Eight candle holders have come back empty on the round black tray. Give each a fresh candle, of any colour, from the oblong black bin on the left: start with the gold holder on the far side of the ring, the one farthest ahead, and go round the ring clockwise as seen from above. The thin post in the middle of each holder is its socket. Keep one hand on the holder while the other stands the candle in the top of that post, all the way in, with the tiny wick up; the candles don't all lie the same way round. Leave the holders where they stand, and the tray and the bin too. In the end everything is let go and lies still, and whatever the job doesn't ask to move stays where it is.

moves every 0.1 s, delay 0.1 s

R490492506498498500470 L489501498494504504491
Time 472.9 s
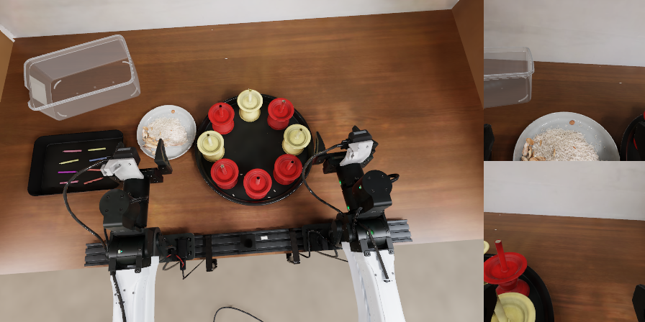C573 R555659319485513598599498515093 L435657310494510599600494507094

R481484511496497499470 L478503496488508508491
R475476515495497499460 L476499494485514511488
R477464517499499500470 L488491495487524512491
R478467520500501501483 L494489496488529513487
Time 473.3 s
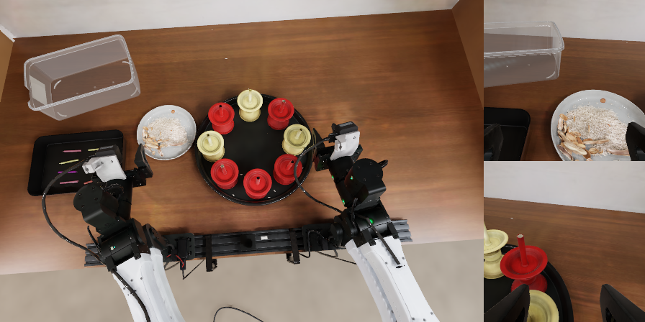C573 R546659322477521595597497524042 L422662307488529595599498513079

R476475521499501501500 L493487497490530515491
R474482522498501501500 L488484498492529518488
R472484522498500502500 L480483499494527521491
R471484523499500502500 L474484500494525523487
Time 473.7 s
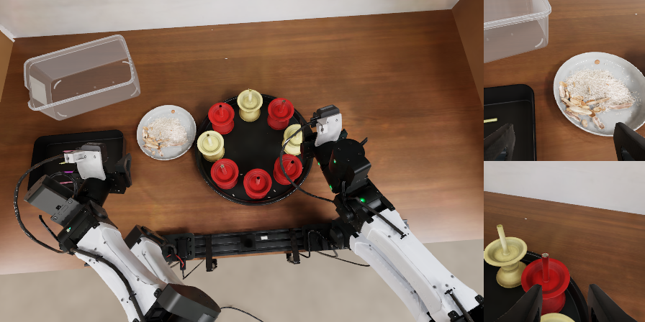C573 R536656328473528592596495529032 L416663304507550586600499492063

R469484524499499502500 L469487499494523524491
R468484524499499503500 L465490498492522524487
R467484524499499503500 L462493497491520524491
R465482524499498503500 L459497496489519524488
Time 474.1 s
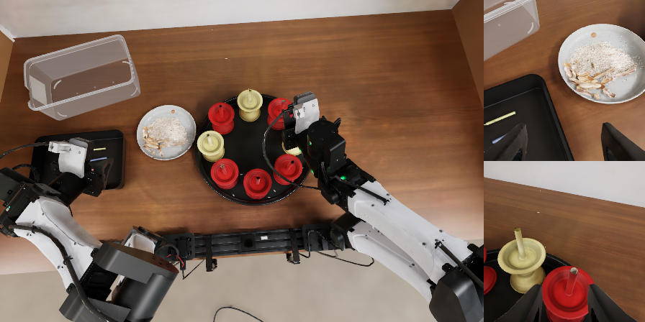C573 R525658334470536589594495534032 L408662303518563575595508470046

R465483524499498503500 L459499494487518523491
R467490522499498503500 L458501493485517521487
R470498520498498503500 L458503491484516520491
R474509518498497503500 L460508491483515519493
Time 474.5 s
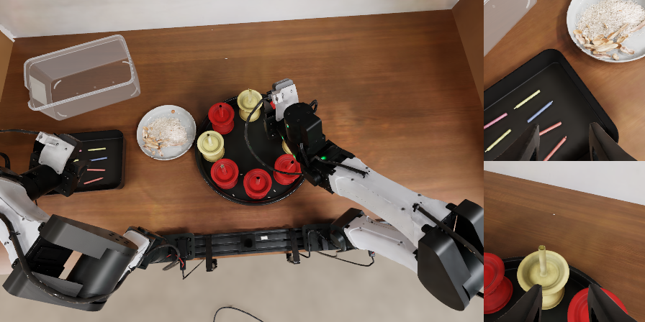C573 R514659340467541585592495538032 L397662301519577561586517452030

R476514516498497504500 L463513490483515518500
R476519513497495503500 L467520490482514516500
R475521512497494503500 L470524491481514515500
R479508510499495504500 L472526492481514515500
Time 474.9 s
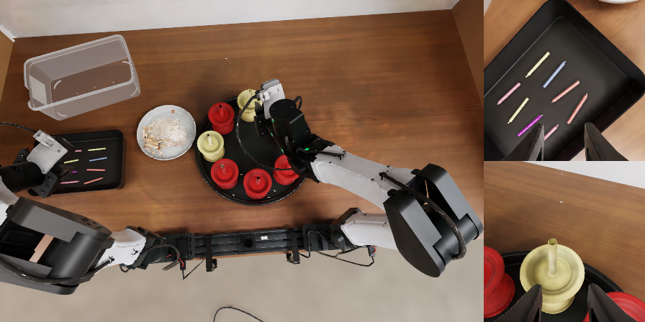C573 R509669344466546582591496540032 L387667298514589543576518437025

R485497507500497504500 L472525493481515515500
R488487506502498505500 L471525494481515516500
R489484506503499505500 L470525494481515516500
R491487505503499504500 L472523494481513515500
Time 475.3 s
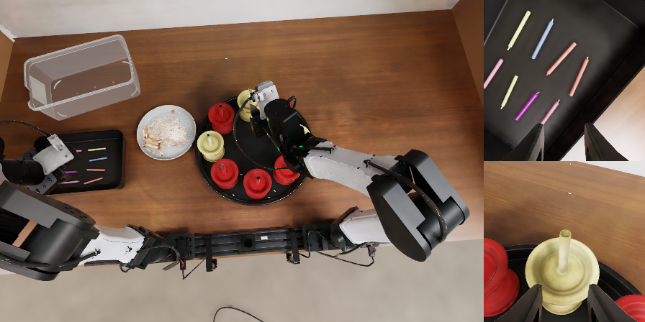C573 R506673345464549580590497543032 L380676296508597522563513424025

R491487505503499504500 L474520494483512513500
R493490504502499503500 L477515495486510511500
R495495502 L482509497491507508500
R498498501 L484506499492506507500
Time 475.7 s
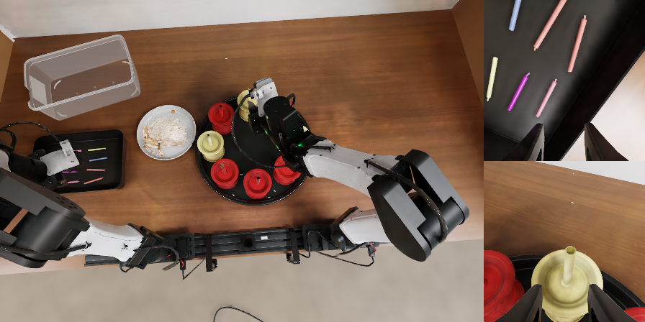C573 R505670346462546580590498543032 L374683293499600505553505415025

R499499500 L485506501493506507500
L486507502494505506500
L488507502494505506500
L488507501494505505500
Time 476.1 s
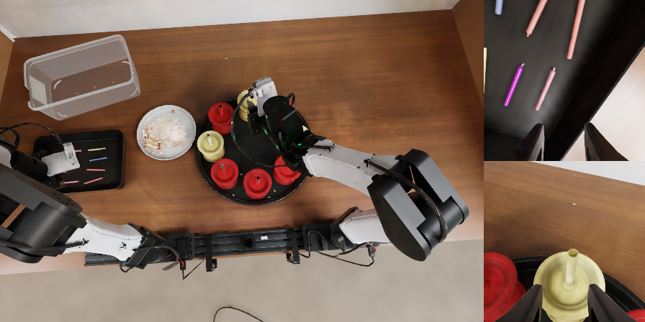C573 R504669346462546580590499544032 L372685292495600499549502413025

L489507501494505505500
L489507501495504504500
L491504502496503504500
L493503503498502503500
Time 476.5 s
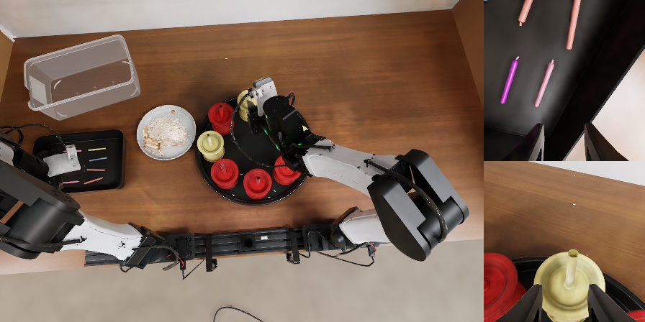C573 R504669346462546580590499544032 L370687292491599494546499411025

L495502503499502502500
L496502503
L497502503
L497502503
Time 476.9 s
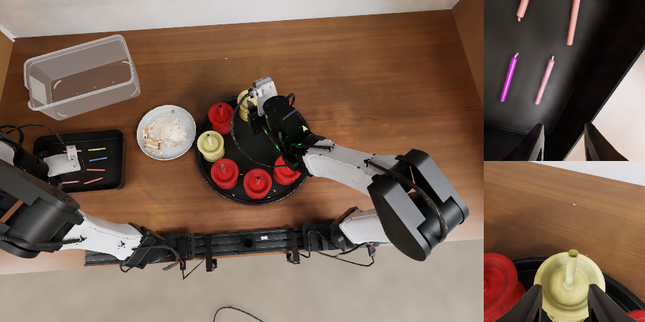C573 R504669346462545580590499544032 L369687292490599493545498411025

L497501503
L497500503
L497499502
L498499502
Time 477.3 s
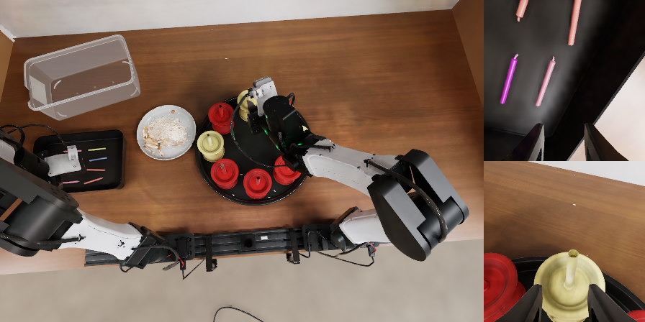C573 R504669346462545580590499544032 L369688292490599493544498410025

hold
hold
hold
hold
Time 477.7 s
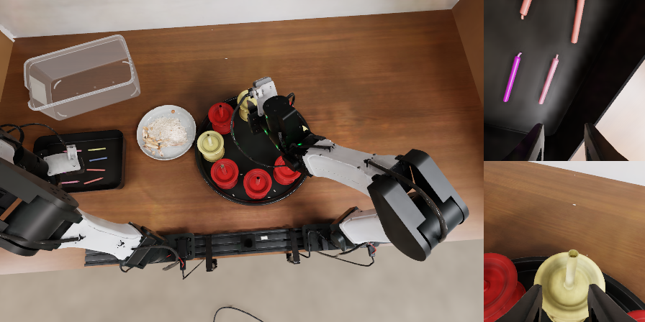C573 R504669346462545580590499544032 L368688293489599493544498410025

R497508512 L501508502
R494515522 L502515503
R494522527 L504520502499501499500
R498523523 L509522498498501497500
R501516518 L511520495497500497500
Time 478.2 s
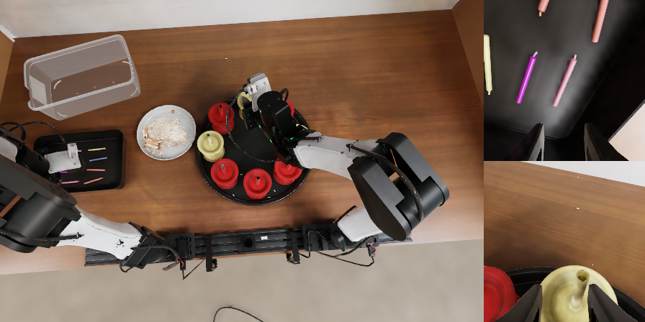C573 R500673352461545580590500544032 L366690295486599495543501410025

R502508511 L511520495497500497500
R503505506 L510519495498500497500
R504503504 L510520494497500497500
R505504504 L511518494497500497500
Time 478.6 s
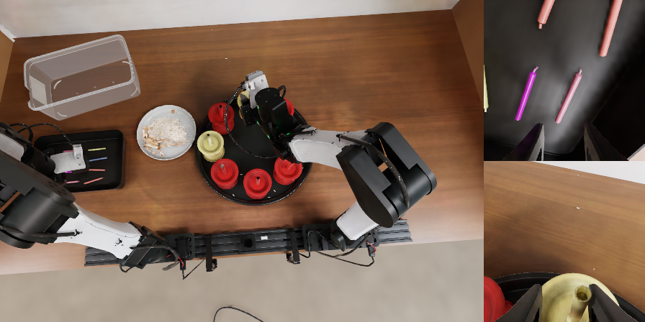C573 R499675355460545580590500544032 L367695296486599495542501409025

R505504503 L511517495498500497500
R505505503 L510516494498500497500
R504504503 L510516494498500497500
R503503501 L510516494498500497500
